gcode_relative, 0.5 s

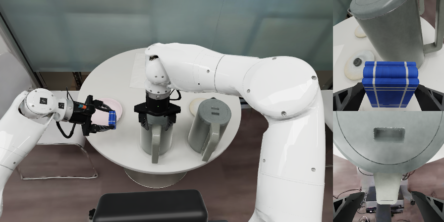R 413 -29 258, -14 0 -99, -5 -100 1, 57. L 496 143 196, 22 -75 -62, -94 0 -34, 51. Camera 7 4 870, 62 -9 -78, -6 -100 7

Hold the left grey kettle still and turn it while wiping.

T1 G91 G1 X-1.5 Y-0.4 Z-27.2 A0.2 B3.7 C-0.7 S51.2
T2 G91 G1 X0.0 Y0.0 Z0.0 A0.0 B0.0 C0.0 S10.7
